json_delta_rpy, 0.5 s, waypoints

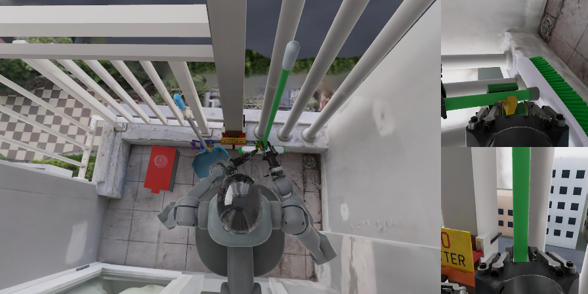R 427 -137 404, 93 30 -22, 32 -95 4, 23. L 390 -99 291, 55 -78 -31, -17 27 -95, 34. Camera -11 6 1834, 26 7 -96, 4 -100 -7

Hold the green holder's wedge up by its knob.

{"right": {"position": {"x": -1.3, "y": 1.5, "z": 0.2}, "rotation": {"roll": 0.5, "pitch": 0.1, "yaw": -0.5}, "grip": 0.53}, "left": {"position": {"x": -14.5, "y": 18.9, "z": 8.2}, "rotation": {"roll": -0.1, "pitch": -0.1, "yaw": -0.2}, "grip": 0.35}}
